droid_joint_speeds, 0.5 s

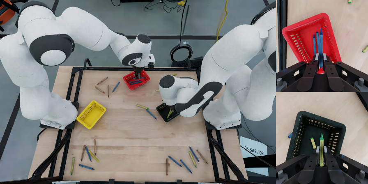R joints 7 0 -16 -168 2 152 78, 30 -203 69, -5 -26 -97, -66 -72 22, 7. L joints 20 19 11 -129 -4 140 -24, 243 25 100, -6 13 -99, -98 -19 3, 8. Camera -312 4 1016, 44 1 -90, 1 -100 -1

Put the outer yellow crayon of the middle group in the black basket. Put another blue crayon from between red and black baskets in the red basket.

[-0.01, -0.05, 0.00, 0.00, -0.02, -0.05, 0.01, 0.79, 0.02, 0.19, -0.01, -0.01, -0.10, 0.17, -0.05, 1.00]
